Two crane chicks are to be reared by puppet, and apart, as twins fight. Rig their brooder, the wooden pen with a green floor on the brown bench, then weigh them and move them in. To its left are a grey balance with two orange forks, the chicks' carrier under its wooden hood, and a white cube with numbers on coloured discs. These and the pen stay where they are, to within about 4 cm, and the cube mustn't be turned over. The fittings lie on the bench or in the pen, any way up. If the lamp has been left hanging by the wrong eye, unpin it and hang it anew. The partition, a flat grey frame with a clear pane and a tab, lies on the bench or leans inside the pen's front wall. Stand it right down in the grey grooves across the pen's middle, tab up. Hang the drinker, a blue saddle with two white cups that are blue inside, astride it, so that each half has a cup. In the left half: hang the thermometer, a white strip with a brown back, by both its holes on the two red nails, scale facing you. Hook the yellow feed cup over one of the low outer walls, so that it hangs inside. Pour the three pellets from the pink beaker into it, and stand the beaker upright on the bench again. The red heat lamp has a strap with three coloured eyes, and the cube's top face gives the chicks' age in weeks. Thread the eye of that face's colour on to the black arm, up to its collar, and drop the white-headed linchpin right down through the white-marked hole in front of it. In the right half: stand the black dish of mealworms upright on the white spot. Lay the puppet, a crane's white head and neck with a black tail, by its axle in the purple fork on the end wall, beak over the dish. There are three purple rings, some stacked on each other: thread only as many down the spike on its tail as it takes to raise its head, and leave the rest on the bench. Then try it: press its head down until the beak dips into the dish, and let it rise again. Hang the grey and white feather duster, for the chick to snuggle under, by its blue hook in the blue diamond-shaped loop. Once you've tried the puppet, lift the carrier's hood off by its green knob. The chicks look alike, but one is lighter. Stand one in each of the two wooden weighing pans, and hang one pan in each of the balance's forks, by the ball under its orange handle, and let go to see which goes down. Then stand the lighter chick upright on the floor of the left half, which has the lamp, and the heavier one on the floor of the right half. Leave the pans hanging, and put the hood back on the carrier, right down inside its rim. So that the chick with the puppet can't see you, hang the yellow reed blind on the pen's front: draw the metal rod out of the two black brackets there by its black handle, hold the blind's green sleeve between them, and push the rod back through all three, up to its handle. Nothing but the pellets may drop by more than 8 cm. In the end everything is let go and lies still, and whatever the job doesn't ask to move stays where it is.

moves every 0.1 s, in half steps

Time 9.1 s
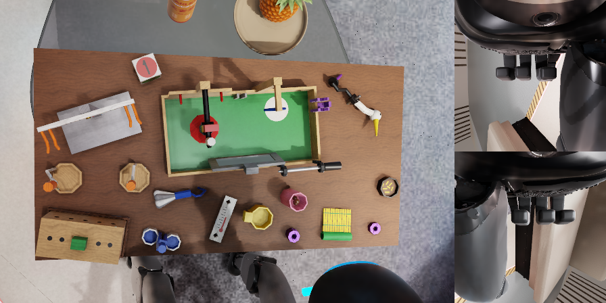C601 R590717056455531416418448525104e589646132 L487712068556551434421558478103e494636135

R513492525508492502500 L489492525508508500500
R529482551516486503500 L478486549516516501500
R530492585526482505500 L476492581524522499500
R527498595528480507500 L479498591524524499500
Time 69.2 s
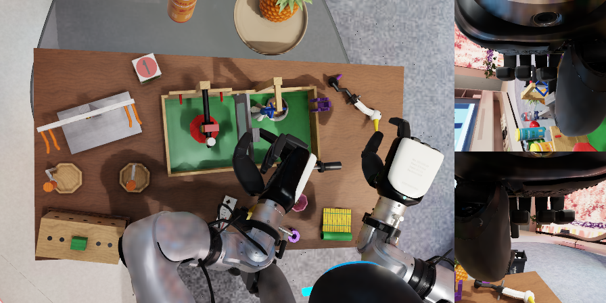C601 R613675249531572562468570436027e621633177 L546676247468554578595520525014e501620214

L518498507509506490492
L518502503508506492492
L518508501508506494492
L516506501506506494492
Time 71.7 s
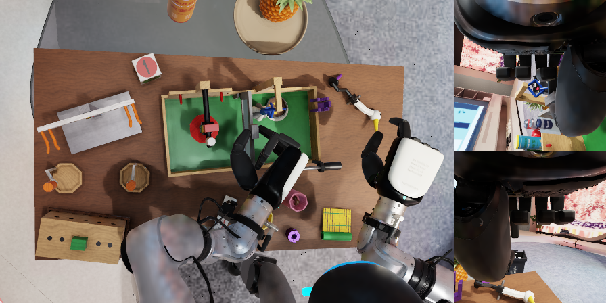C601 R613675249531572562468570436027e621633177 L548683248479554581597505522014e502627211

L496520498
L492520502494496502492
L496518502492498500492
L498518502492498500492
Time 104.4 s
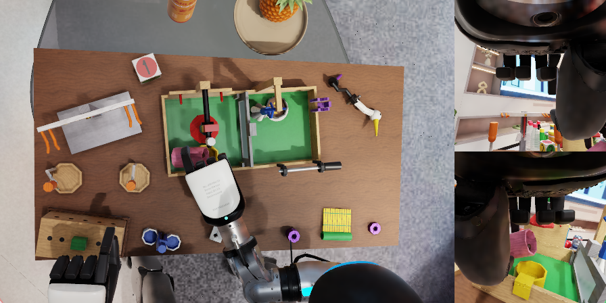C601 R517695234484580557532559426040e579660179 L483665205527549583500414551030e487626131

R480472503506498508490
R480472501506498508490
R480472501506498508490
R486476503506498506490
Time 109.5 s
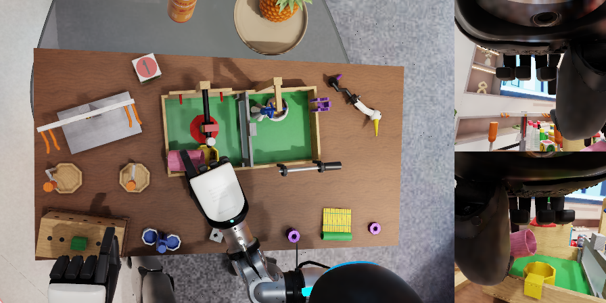C601 R516694232474577558525564427040e582660176 L483665205527549583500414551030e487626131

R534478490519494487490
R541468488524492501490
R555460485528490507490
R555450483530488508490
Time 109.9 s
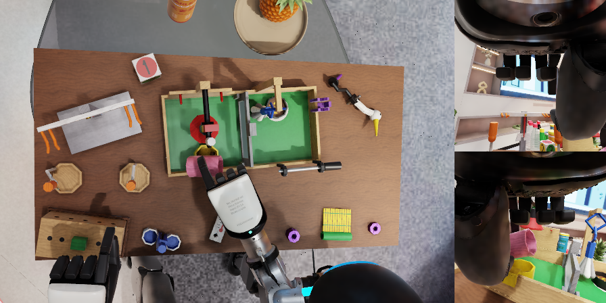C601 R526692229474571565532570436040e592659174 L483665205527549583500414551030e487626131

R534458492522492507490
R536458492520496505490
R552460491522498501490
R564462491524500497490
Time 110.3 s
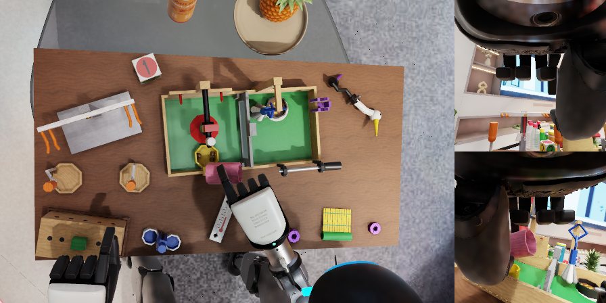C601 R535688225471565570533576444040e602655170 L483665205527549583500414551030e487626131

R562454493526500497490
R568452493526502493490
R564458495524504493490
R562456495524504491490e537470472
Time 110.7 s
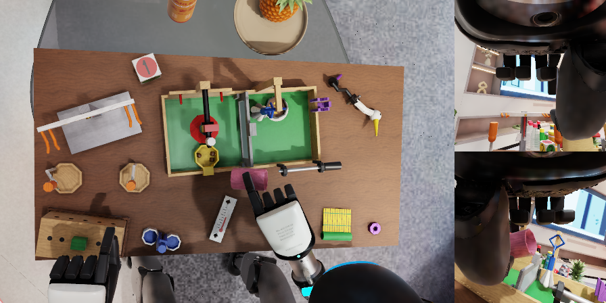C601 R547684223475559577536579451040e610650167 L483665205527549583500414551030e487626131

R568460495521506487490
R566460499521506485490
R566460501521506483490
R572466496517508479490
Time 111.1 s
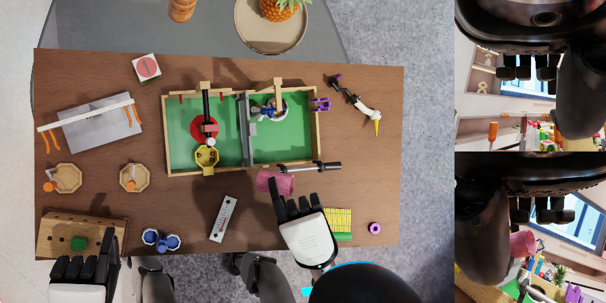C601 R559680221483555582543579456040e615644163 L483665205527549583500414551030e487626131

R580468494517508475490
R554470499515506483490e519468479
R556476501513506481490e517468477
R564476503513506477490
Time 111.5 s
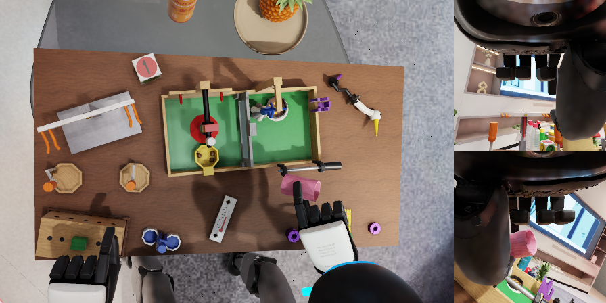C601 R571678219494554584550575456040e619638160 L483665205527549583500414551030e487626131

R576476502513508471490
R552480503509506482490
R556490501505506478490
R568496499503506474490e511464489
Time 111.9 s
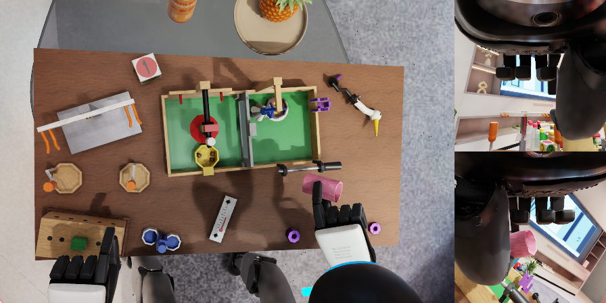C601 R581676219504552586557569456040e622632160 L483665205527549583500414551030e487626131

R580496498504508470490e513462487
R580500506502508468490
R583502512502506464490
R580506506500504466490
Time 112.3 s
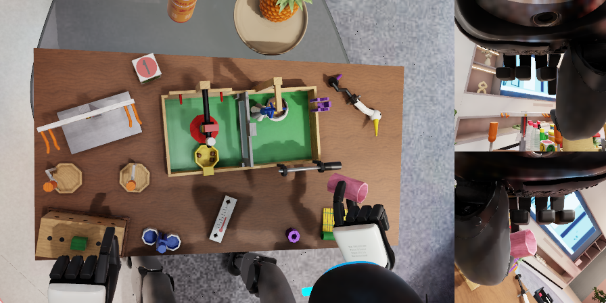C601 R595677218517551584566558452040e624626160 L483665205527549583500414551030e487626131

R584516502496504466490e506474498
R584520504496504464490e504476496
R581518510496502464490
R581524512494500466490
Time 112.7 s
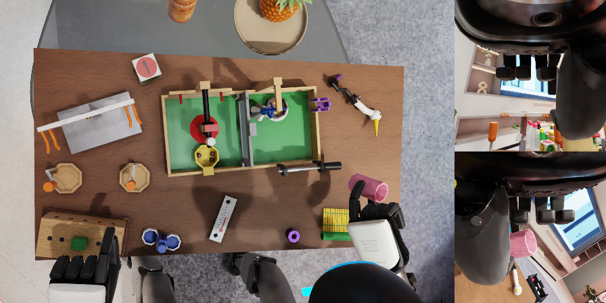C601 R608681218528551582574543448040e625623160 L483665205527549583500414551030e487626131

R584530508492498466490
R586538504490498466490
R562524503493498474490
R562528503491498474490
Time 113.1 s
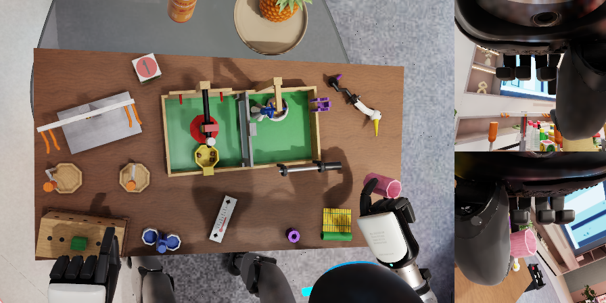C601 R618687218534551579579529446040e625622161 L483665205527549583500414551030e487626131

R568534507491496472490
R580542506488496469490
R582546498485496471490
R576544496485494473490
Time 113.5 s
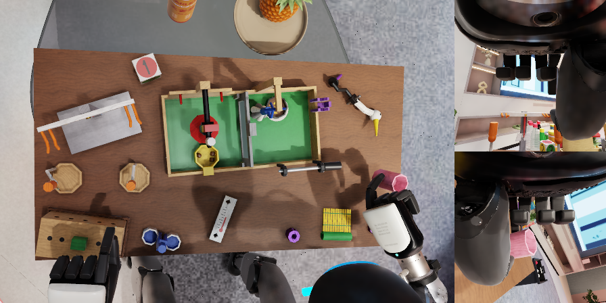C601 R628694219538551577584516448040e625625161 L483665205527549583500414551030e487626131

R568536497487494477490
R556534497489496481490
R544530496493498484490
R538526498495498486490e491524488
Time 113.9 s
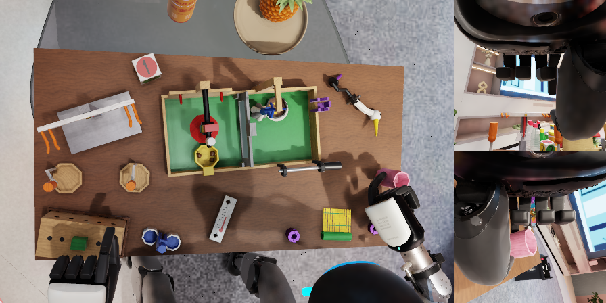C601 R633701219539553575585509449040e623629161 L483665205527549583500414551030e487626131

R536518496495498486490
R534506502497498486490
R532502506501500488490
R530506504501502490490
